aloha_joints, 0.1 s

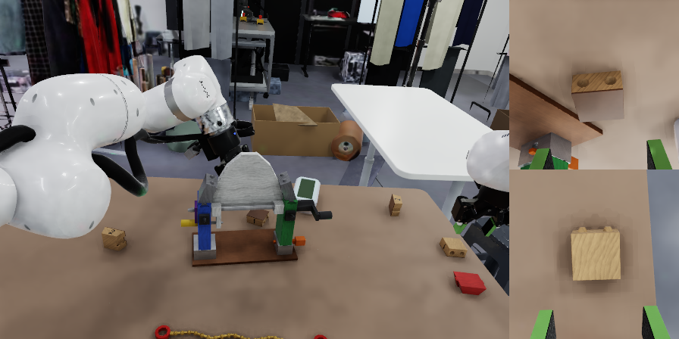R joints 0 -4 -13 -138 5 150 -10, 535 -521 98, 26 -1 -97, -6 -100 0, 60. L joints -22 55 1 -47 -30 99 -80, 676 2 92, -20 -45 -87, 91 -41 0, 64. Camera -115 16 593, 87 -3 -49, -1 -100 6
[-0.387, 0.955, 0.024, -0.821, -0.526, 1.729, -1.398, 0.73, 0.004, -0.073, -0.224, -2.415, 0.079, 2.610, -0.177, 0.69]

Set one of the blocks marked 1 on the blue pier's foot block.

[-0.394, 0.954, 0.023, -0.847, -0.528, 1.754, -1.393, 0.73, 0.006, -0.073, -0.226, -2.415, 0.079, 2.610, -0.177, 0.69]
